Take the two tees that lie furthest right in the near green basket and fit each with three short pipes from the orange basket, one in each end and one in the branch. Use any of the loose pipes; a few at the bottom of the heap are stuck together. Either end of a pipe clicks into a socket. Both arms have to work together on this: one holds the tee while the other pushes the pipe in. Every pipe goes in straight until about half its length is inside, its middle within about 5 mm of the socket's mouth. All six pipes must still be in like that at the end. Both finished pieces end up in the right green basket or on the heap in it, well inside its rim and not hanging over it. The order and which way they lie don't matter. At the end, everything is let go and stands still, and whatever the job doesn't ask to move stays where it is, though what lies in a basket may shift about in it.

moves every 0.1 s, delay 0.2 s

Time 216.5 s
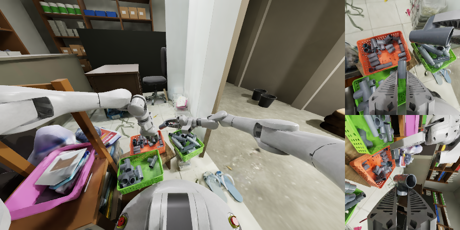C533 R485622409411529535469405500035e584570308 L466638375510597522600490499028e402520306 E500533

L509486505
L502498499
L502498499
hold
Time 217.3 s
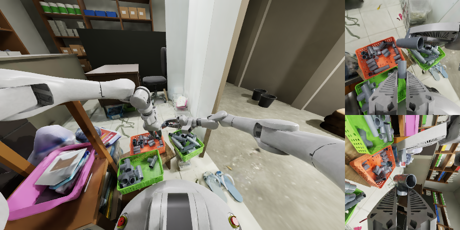C533 R485622409411529535469405500035e584570308 L473628376511596524599492488028e406511307 E500533

L499499504500501500490
L497498508500503500490
L496497509500505501490
L496496510500505501490e513485504
L501496509e515483505
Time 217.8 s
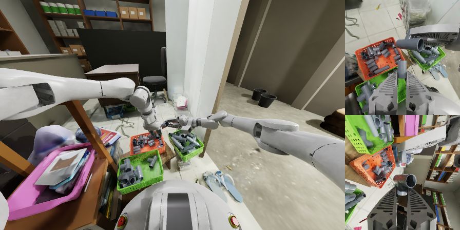C533 R485622409411529535469405500035e584570308 L473627378511597523599492486028e407510308 E500533

L504492513
L506495507501504500490
L505499500500506501490
L501500501501512502490
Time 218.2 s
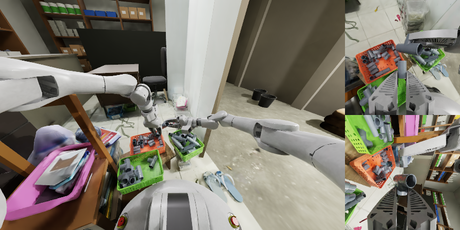C533 R485622409411529535469405500035e584570308 L473626381512597523598492483028e411507310 E500533

L499499503502516501490e504496501
L495500504501517501490e503497501
L493499506501517502490
L494499508501513502490
